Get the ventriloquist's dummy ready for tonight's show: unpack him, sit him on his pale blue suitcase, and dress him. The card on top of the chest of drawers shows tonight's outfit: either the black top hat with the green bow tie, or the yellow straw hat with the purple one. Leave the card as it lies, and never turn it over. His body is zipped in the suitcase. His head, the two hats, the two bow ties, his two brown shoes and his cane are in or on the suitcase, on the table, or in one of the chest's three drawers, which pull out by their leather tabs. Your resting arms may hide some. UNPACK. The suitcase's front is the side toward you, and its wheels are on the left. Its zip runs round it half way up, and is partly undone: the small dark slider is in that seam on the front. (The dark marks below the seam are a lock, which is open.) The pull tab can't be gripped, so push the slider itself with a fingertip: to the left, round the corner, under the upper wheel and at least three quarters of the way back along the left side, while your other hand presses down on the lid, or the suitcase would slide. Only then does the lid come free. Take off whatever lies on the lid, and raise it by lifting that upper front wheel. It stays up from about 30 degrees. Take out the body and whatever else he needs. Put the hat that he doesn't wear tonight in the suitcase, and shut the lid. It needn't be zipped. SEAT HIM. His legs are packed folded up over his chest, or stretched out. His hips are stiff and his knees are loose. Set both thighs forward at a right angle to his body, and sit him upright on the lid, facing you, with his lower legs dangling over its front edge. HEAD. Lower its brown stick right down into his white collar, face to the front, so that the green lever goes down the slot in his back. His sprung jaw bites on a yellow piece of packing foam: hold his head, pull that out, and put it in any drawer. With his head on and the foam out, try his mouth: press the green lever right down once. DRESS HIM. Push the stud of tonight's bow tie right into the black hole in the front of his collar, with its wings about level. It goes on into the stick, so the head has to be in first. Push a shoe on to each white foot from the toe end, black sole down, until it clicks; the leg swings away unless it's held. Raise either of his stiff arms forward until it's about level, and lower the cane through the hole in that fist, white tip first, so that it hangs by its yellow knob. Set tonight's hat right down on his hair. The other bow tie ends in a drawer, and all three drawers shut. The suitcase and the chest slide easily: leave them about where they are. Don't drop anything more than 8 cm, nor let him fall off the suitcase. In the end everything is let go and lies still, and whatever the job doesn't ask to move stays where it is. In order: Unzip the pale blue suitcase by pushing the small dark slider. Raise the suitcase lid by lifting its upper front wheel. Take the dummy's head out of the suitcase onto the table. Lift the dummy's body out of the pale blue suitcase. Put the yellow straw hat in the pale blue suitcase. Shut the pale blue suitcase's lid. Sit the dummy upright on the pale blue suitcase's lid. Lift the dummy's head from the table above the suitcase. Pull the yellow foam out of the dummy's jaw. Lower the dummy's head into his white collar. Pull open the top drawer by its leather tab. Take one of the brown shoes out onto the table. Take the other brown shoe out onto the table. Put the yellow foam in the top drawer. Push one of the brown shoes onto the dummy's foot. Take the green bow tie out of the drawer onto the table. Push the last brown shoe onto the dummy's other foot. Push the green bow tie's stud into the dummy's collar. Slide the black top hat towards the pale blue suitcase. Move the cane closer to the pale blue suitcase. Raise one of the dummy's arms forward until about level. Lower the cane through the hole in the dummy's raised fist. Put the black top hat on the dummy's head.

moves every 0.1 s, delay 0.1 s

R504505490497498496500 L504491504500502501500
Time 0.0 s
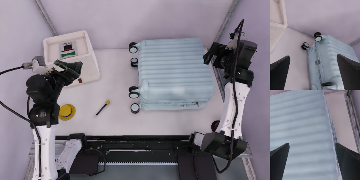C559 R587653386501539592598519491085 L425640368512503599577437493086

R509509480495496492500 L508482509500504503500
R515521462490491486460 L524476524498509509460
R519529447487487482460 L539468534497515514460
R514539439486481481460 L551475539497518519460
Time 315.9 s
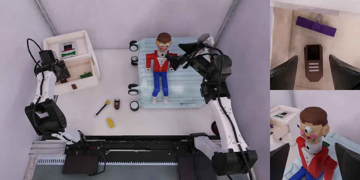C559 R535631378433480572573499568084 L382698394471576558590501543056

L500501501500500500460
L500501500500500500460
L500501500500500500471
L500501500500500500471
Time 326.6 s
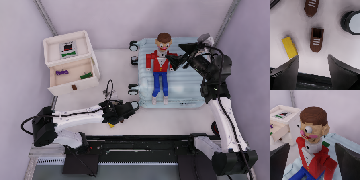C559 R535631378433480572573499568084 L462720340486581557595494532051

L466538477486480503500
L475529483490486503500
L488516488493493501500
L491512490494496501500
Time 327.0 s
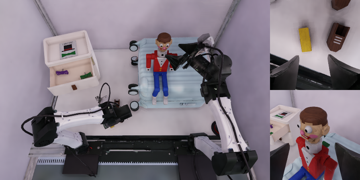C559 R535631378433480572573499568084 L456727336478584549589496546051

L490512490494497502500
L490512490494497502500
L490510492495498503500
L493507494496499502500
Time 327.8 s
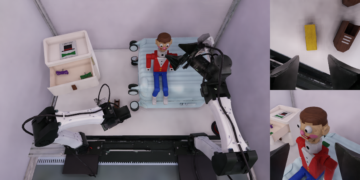C559 R535631378433480572573499568084 L454730334476587544587500549051

hold
L498502501501500501500
L496505502501499501500
L494512505501498501500
L493516508501497500500
L498513509502498499500
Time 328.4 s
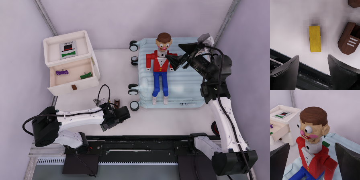C559 R535631378433480572573499568084 L451733334472587541586504551051

L502512510502500497500
L506511511503502497500
L505512511503502497500
L506508509503502497500
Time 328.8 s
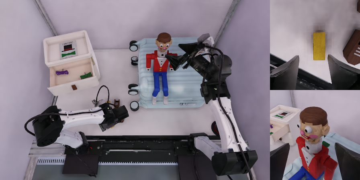C559 R535631378433480572573499568084 L449737335471587541585504553051

L507506509503502497500
L507505510503502497500
L505507510502502498500
L503509509502502498500
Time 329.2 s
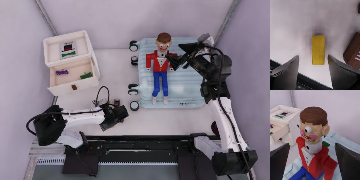C559 R535631378433480572573499568084 L449739336472587541585503553051

L504508509502502498500
L505505507503503498500
L507502507503503498500
L507500506503503498500
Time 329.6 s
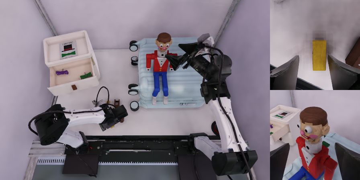C559 R535631378433480572573499568084 L448741337472587541585503553051

L506500506502502498500
L506500505502502498500
L505500505502502499500
L504500504
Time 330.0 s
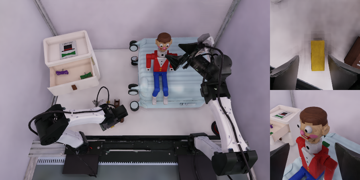C559 R535631378433480572573499568084 L449741337473587542585502552051

L503499503
L502499503
L501499502
L501499502
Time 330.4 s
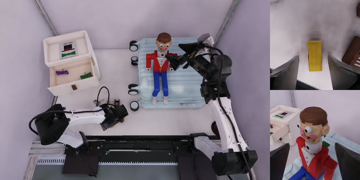C559 R535631378433480572573499568084 L450741338474587542586501551051

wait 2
L500498501
L500498502
L501498501
L501499502
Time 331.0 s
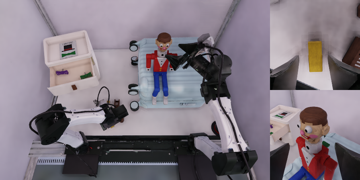C559 R535631378433480572573499568084 L450741338473587542586502551051

L502499501
L501499501
L502499501
L502499501
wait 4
L501499501501500499460
L501499501500500499460
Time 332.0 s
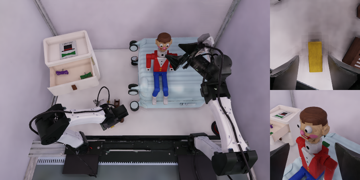C559 R535631378433480572573499568084 L449741338473586543586502551039

L501499501500500499462
L501499500500500499478
L501499500500500499478
L501499500500500499478
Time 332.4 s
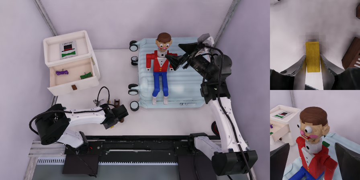C559 R535631378433480572573499568084 L450741338473586543586501551023

hold
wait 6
R494500490496500503500 L501493498
R488501480492499505500 L501486496
R476507466481498509473 L495468502500498501490
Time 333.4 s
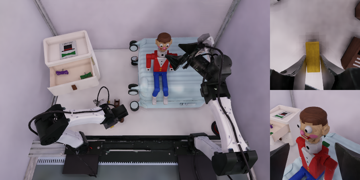C559 R533631377433481572573502568084 L450740339474586544586500551023

R468514457472498512473 L486453507499497503490
R465526462464501511481 L472442514498494505490
R467536471459505509500 L459439517497492507490
R470551483456510504500 L450441515496492509490
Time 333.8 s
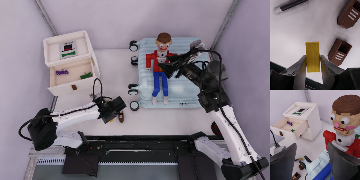C559 R520634362429491570566526571058 L448723345475586545581493558023

R470563490454514499500 L447443512495492510490
R470570494458518494500 L447444510496492509490
R471572494462520490500 L448443510497491508490
R474571493470522486500 L450442511498490506490
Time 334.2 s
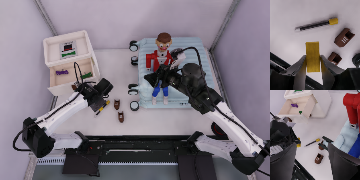C559 R507650358432520571570547553058 L436706352469585542574494567023

R477566493477524484500 L453441512499489504490
R477561493485524482500 L456442515500488503490
R477559492491524481500 L460446518500487501490
R476556492499523481500 L462456527498487500490
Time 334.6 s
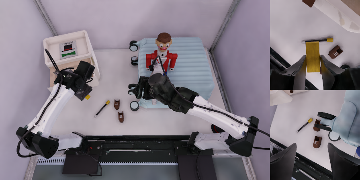C559 R495673353450550571585542531058 L422685359462583542561489578023

R476554492504521482500 L461463534498486499490
R475552492510518483500 L459481540495486499490
R474549492514516485500 L457496544494487499490
R473548492517514488500 L456515544491489499490
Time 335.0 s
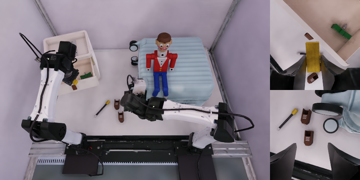C559 R483697346474559576597519518058 L405671374453582534542486590023

R471546492518511491500 L456526544490490498490
R471545492519509495500 L461538542489492498490
R471545491519507497500 L465545543490493498490
R473546488520505499500 L477545534493496498490
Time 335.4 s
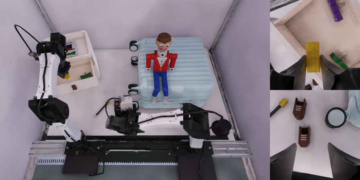C559 R474718341486552584599502515058 L391681386450585517530499595023

R474548486519504500500 L487541526497498498490
R483528492516504502500 L495534516
R490507499512504504500 L500534509
R495487505509504505500 L501532505
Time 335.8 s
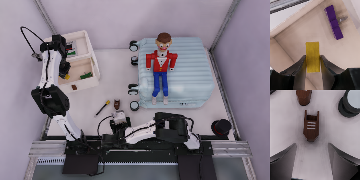C559 R469734336488544589599496515058 L387691391450586512527502596023

R496481506508503505500 L501525505
R498483506506503503500 L501513505503501499490
R501486505506502502500 L501506504504501499490
R501488504505502501500 L501501503503501499528
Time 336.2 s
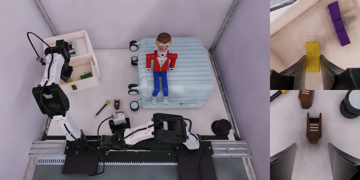C559 R467732337488539591599500513058 L387699392450586512527503596023

R502492503503501500500 L502502501502501499528
R502494501 L502503499501501498526
R501496500 L502503499
R501497499 L502503499
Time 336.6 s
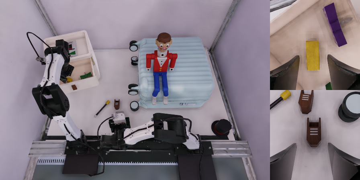C559 R467731338489536593599500512058 L387699392450586513528501596050

R501497499 L502502499
R501497499 L502501500
R500498499
hold
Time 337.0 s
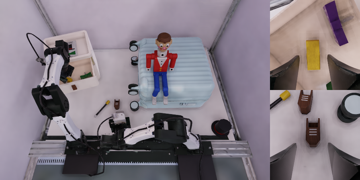C559 R468730338489536593599499512058 L387699392451586514528501596050

hold
R500502499
R500502499
R500502499
R500502499
R500502499
R500502500
hold
R500502499
R500502499
R500502499
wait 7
R500504502
R500506504
R500512509500502500500
R501517513
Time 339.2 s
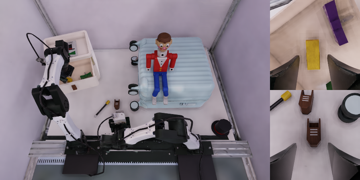C559 R467730337488537592599501512058 L388699392452586514528500596050

R502518512
R503523514
R504525513500501496500
R504526513500501496500
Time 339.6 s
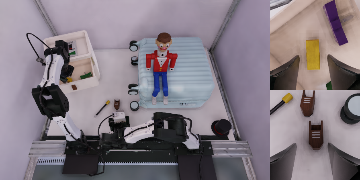C559 R466731339488536592599503511058 L388699392452586514528500596050

R504522510500501496500
R504521510501500497500
R504520509501500497500
R505521510500500497500
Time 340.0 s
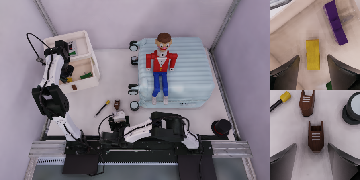C559 R466734341488536592599503511058 L388699392452586514528501596050

R504521511500501497500
R505521511500501497500
R505519509500501496500
R506518507500501496500
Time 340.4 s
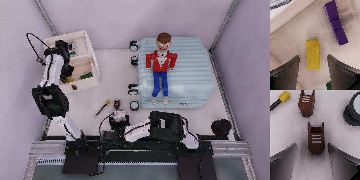C559 R466736343488536593599503511058 L388699392452586514528501596050

R506515506500501496500
R505514505500501497500
R505514505500501497500
R505514505500501497500
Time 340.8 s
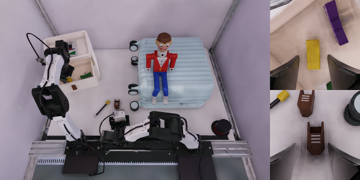C559 R466737343489536593599503511058 L388699392452586514528501596050

R505512505500500497500
R504508503
R502503501
hold
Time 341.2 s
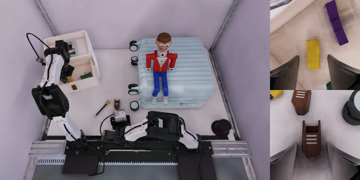C559 R467740345490537593599500511058 L388699392452586514528501596050

hold
R500500499500500500460
R501500499500500500460
R501500499500500499460
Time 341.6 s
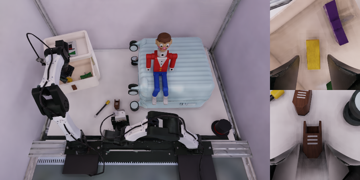C559 R467740345490536593599500511030 L388699392452586514528501596050

R501500499500500499470
R501500499500500499470
R501500500500500499470
hold
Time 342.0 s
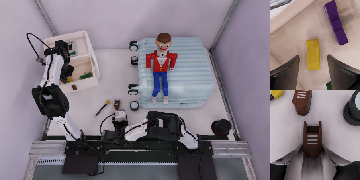C559 R467740345490536593599500511031 L388699392452586514528501596050

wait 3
R501494498 L503493499
R501488496 L506485498
R507470493500501500490 L513471496501500501500
R511452491 L518462493
R522437487501502503490 L524458490500501500500
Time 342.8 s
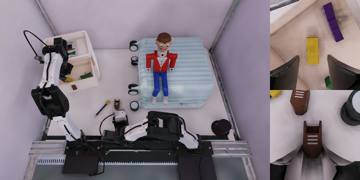C559 R470739344493538592599494510031 L389691392451586517529498596050

R528425485502502507490 L524459487498502500500
R540428484503503507490 L519470483492511498500
R553439485504504504490 L515479481487519497500
R563451488505505501490 L512493481483529496500
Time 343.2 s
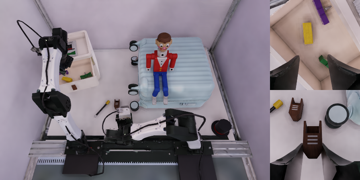C559 R478719339491538592600500510031 L395675390452585523535494594050

R567457490506506500490 L513501483481536494500
R571460493508506501490 L512508485481540493500
R572460496509506502490 L512508489482542492500
R575469501509507501490 L510508493485543492500
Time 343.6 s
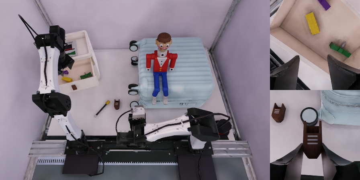C559 R495710335495537593600499506031 L397674386461589523560505580050

R576476505509507500490 L509508497487544492500
R554484506508505500490 L509509498489545492500
R531488505507503501490 L509509500490545492500
R510488503507501502490 L509509502493546492500
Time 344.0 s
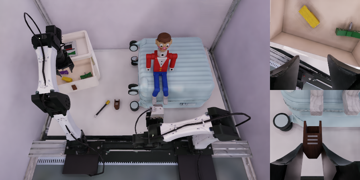C559 R516705335502534594600498499031 L398674384476594525588509547050

R502490503506500502490 L509510504494546491500
R501491502506499502490 L509510505496546491500
R500492502505499502490 L508511507497546491500
R500493502504499501490 L509511508499546491491
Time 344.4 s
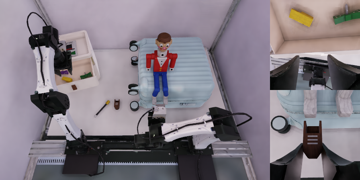C559 R516704336502531595600499498031 L399675384491596527599506509050

R500495502503499501490 L510510509501547491491
R501497501 L511510510503546491493
R501498500 L512510511504546491500
L513512512506546491500
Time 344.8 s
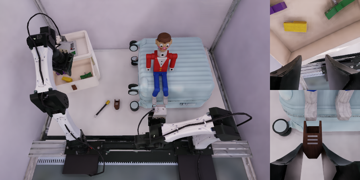C559 R517703336501528596600499499031 L399676385506596529595503470041

L514514513506546490500
L515515513507546489500
L517518513508545488500
L521523512507544487500
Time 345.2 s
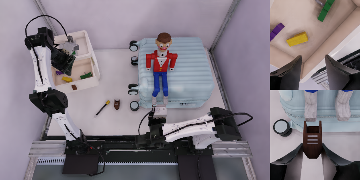C559 R517702336501528596600500499031 L400677388521593530576503435041

L524525511507544486500
L526530512506535487500
L527535511504525488500
L522529509502515490500
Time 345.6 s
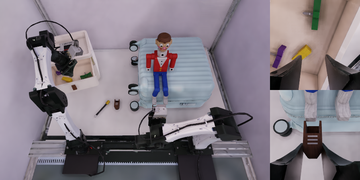C559 R517702336501528596600500499031 L404685390536591522551501414041

L517515509504509492500
L514502509506506493500
L515501506505505492500
L515502504503504492500
